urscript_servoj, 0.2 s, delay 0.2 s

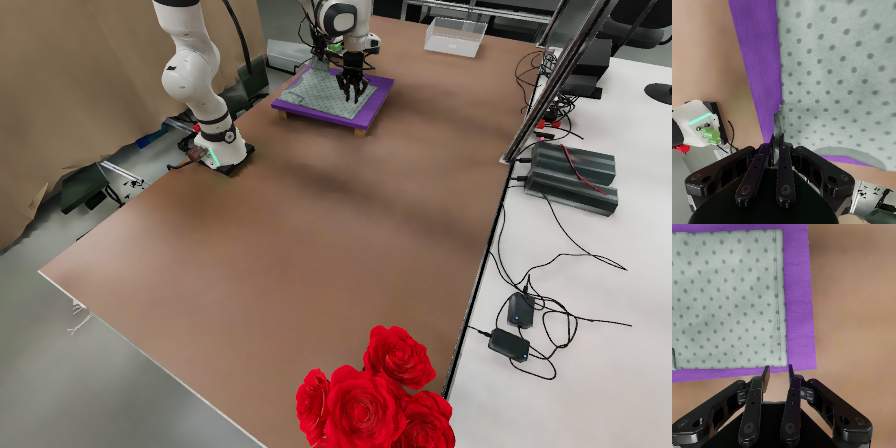R joints 25 10 26 -127 -9 136 -34, 340 -128 156, 0 0 -100, 100 1 0, 36. L joints 0 22 -83 -130 15 112 -92, 49 113 167, -18 31 -93, -4 -95 -31, 12. Camera 816 -1091 779, -30 50 -81, 87 49 -2
servoj([0.4312, 0.1791, 0.4619, -2.2248, -0.1540, 2.3655, -0.5888]) # right
rq_move(152) # right
servoj([-0.0015, 0.3922, -1.4413, -2.2745, 0.2621, 1.9531, -1.6055]) # left
rq_move(222) # left

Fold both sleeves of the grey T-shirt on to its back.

servoj([0.4292, 0.1907, 0.4600, -2.2132, -0.1661, 2.3667, -0.6008]) # right
servoj([-0.5925, 0.7377, -0.9834, -1.7839, 0.3668, 1.5327, -1.8306]) # left
rq_move(255) # left
